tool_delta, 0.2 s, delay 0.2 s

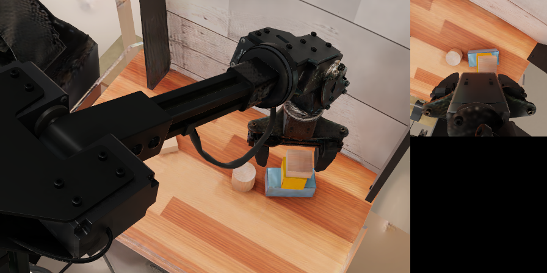R 95 523 281, 1 100 -2, 100 -1 -9, 56. Camera 631, 0 86 50, 100 0 0

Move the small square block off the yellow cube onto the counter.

R505510511501502496500
